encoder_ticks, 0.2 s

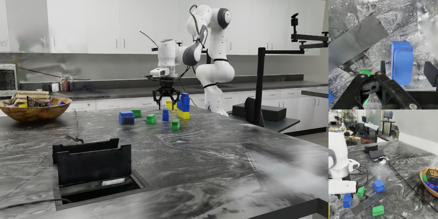R joints 2 -7 -2 -143 0 137 -41, 459 3 58, 1 0 -100, -64 77 0, 64. Camera 1552 961 325, -73 -65 -18, -67 75 1
2072,1968,2028,421,2050,3601,1583,64

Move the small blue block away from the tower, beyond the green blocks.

2072,1998,2027,426,2053,3620,1574,64
